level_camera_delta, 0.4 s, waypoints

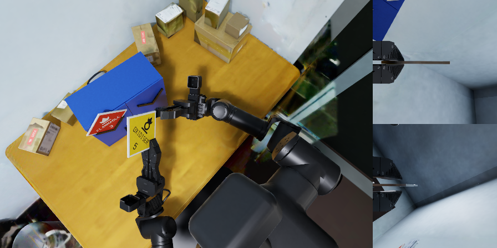R -85 708 261, -53 -73 -44, -85 42 33, 21. L -112 725 169, 6 -55 83, 85 -41 -33, 5. Camera 1028, 0 95 31, 100 0 0

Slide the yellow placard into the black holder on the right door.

R483479488499499501501 L500500500500500500495
